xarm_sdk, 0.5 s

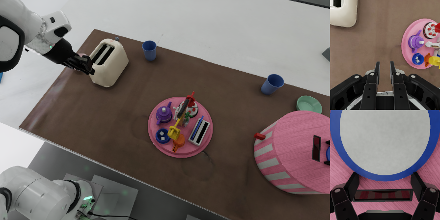R 506 -517 180, 1 1 -100, -100 7 -1, 80. L 428 398 346, 25 -22 -94, 6 -97 24, 21. Camera 151 -4 859, 40 16 -90, 36 -93 -1
right.set_servo_cartesian([505.8, -517.3, 179.8, -179.5, 0.3, -94.1])
right.set_gripper_position(779)
left.set_servo_cartesian([427.6, 398.2, 345.7, 165.6, -13.1, 7.1])
left.set_gripper_position(205)

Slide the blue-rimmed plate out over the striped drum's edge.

right.set_servo_cartesian([511.2, -544.1, 176.8, -180.0, 0.2, -93.1])
right.set_gripper_position(777)
left.set_servo_cartesian([427.8, 398.5, 345.6, 165.7, -13.1, 7.1])
left.set_gripper_position(200)
